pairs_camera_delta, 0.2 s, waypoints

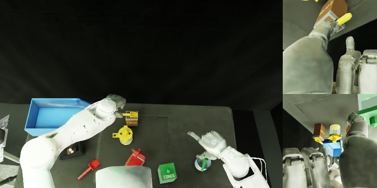R 258 231 1095, -21 18 96, 29 95 -11, 95, tips -67 -41 197, -71 -154 195, -28 -80 96, -7 -84 89, 10 -90 78. L -106 91 1261, 7 47 88, 1 -88 47, 28, tips -43 76 194, -42 112 194, -26 77 97, -6 78 93, 13 85 83. Camera 1311, 1 -47 -88

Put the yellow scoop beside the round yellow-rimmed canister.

R: position x=+0 y=+0 z=+0 | L: position x=+0 y=+0 z=+0 rotation rx=-0.1 ry=-0.1 rz=-0.1 grip=+1
